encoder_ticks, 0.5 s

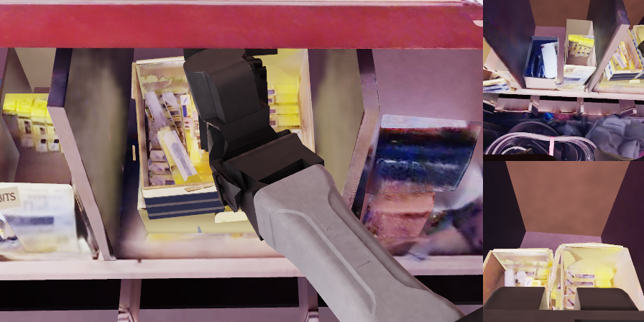R joints 23 151 133 -12 20 11, 647 -26 151, 87 1 -49, 2 -100 2, 3. L joints -1 72 71 -42 -1 -1, 333 247 313, 73 0 -69, 0 -100 0, 73. Camera 153 0 829, 53 -4 -84, -7 -100 1
2314,3771,3556,1906,2274,2169,3,2041,2871,2851,1574,2041,2038,73

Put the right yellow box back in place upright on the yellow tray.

2314,3772,3556,1900,2281,2172,15,2041,2871,2851,1574,2041,2038,74
